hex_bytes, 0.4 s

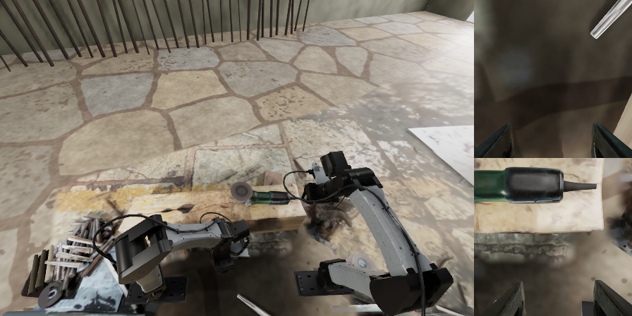R 287 641 354, -17 94 28, 98 16 7, 47. L -32 849 176, 5 98 -22, 20 -22 -95, 54. Camera 1002, 2 76 65, 100 -2 0

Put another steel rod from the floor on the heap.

8008008008008008008329609E09717EA82EA6470C
